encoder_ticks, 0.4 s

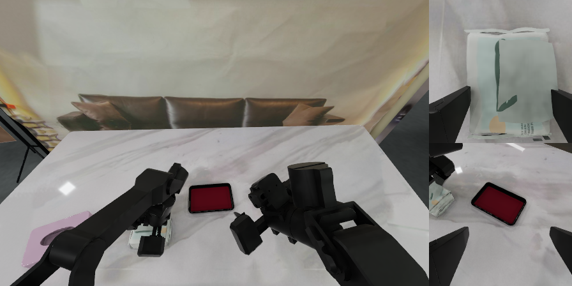R joints 12 78 64 -33 -16 -17, 358 -98 206, 59 41 -70, 57 -82 0, 85. L joints -15 119 89 -67 -21 -110, 366 183 49, -1 37 -93, 100 6 1, 74. Camera 157 -10 617, 71 0 -70, -1 -100 -1
2184,2933,2779,1670,1862,1858,85,1872,3401,3060,1287,1813,796,74

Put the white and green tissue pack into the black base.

2184,2933,2779,1670,1862,1858,86,1872,3380,3142,1188,1813,795,69
